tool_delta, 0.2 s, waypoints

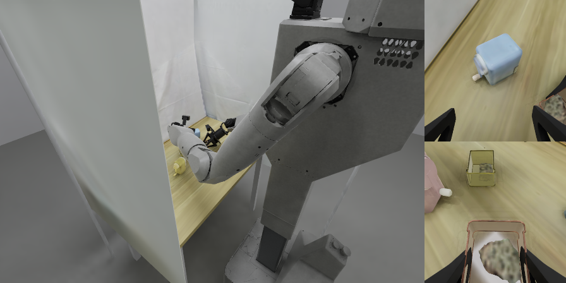R -46 792 1123, -79 58 -20, -25 0 97, 48. L -155 714 1128, 20 61 76, 97 1 -25, 75. Base. Head 0 64. Camera 826, 0 57 83, 100 0 0

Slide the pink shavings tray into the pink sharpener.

R510502492499500500490 L500500500500500500501 B500500500
